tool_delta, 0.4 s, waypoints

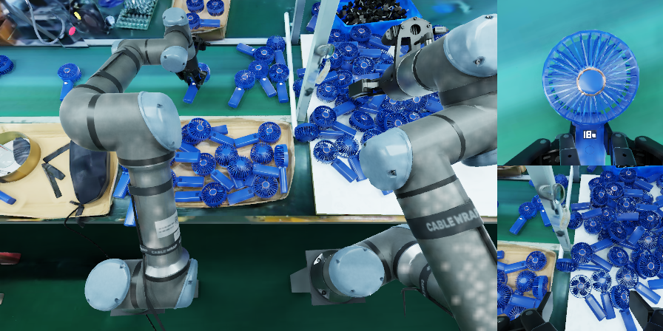R 285 530 433, -4 88 47, 100 1 7, 87. L -238 890 777, 0 100 0, 95 0 -31, 33. Camera 948, -1 91 42, 100 2 0

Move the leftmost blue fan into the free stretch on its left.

L450353484500501463468
